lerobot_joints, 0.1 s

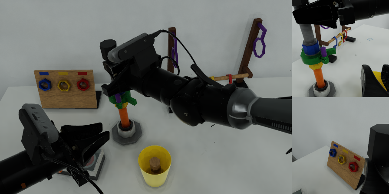R joints 43 118 -83 -5 -20 3, 443 114 248, 72 67 -16, 68 -73 0, 22. L joints 2 81 -21 64 -64 -33, 288 133 202, 61 -78 -17, -79 -61 0, 19. Camera 10 33 579, 70 2 -71, -1 -100 -4
{"right_j1.pos": 43.1, "right_j2.pos": 117.8, "right_j3.pos": -82.6, "right_j4.pos": -4.7, "right_j5.pos": -20.5, "right_j6.pos": 3.1, "right_grip.pos": 22, "left_j1.pos": 2.4, "left_j2.pos": 81.5, "left_j3.pos": -20.7, "left_j4.pos": 64.1, "left_j5.pos": -64.3, "left_j6.pos": -32.6, "left_grip.pos": 19}

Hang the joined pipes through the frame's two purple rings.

{"right_j1.pos": 42.7, "right_j2.pos": 115.3, "right_j3.pos": -82.9, "right_j4.pos": -5.4, "right_j5.pos": -22.3, "right_j6.pos": 4.2, "right_grip.pos": 0, "left_j1.pos": 2.4, "left_j2.pos": 81.5, "left_j3.pos": -20.7, "left_j4.pos": 64.1, "left_j5.pos": -64.3, "left_j6.pos": -32.6, "left_grip.pos": 20}
